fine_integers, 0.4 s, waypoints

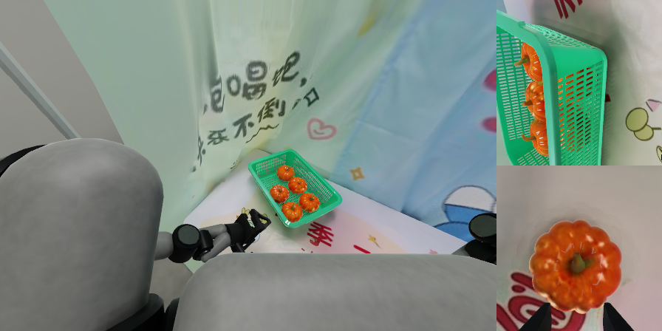R 110 -409 121, -45 13 -88, 27 96 0, 27. L 301 22 147, 36 -73 -58, -26 52 -81, 89. Base. Camera 66 61 686, 69 0 -72, 0 -100 1
10951,-40918,12122,-3544,-26347,-943,2733,30069,2179,14716,-6054,25506,-13170,8900,0,0,0

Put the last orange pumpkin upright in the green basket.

8738,-40190,7478,-2972,-26330,-842,2876,30089,2172,14689,-6048,25518,-13162,9000,0,0,-1
